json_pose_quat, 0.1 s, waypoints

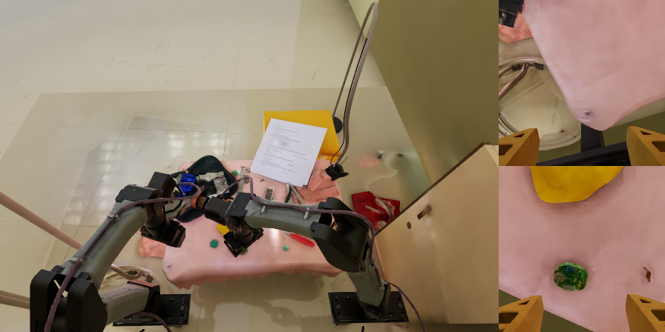R 178 44 41, 0 -1 -100, 63 -78 1, 51. L 178 270 101, 0 1 -100, -33 -95 0, 55. Camera -114 20 894, 57 1 -82, -1 -100 -1
{"right": {"position": [0.178, 0.044, 0.041], "rotation": [0.004, 0.942, 0.335, -0.001], "gripper": 0.051}, "left": {"position": [0.178, 0.270, 0.101], "rotation": [0.002, -0.986, 0.165, 0.002], "gripper": 0.055}}

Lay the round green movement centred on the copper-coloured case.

{"right": {"position": [0.170, 0.047, 0.041], "rotation": [0.002, 0.939, 0.344, -0.005], "gripper": 0.050}, "left": {"rotation": [0.003, -0.986, 0.167, 0.002]}}
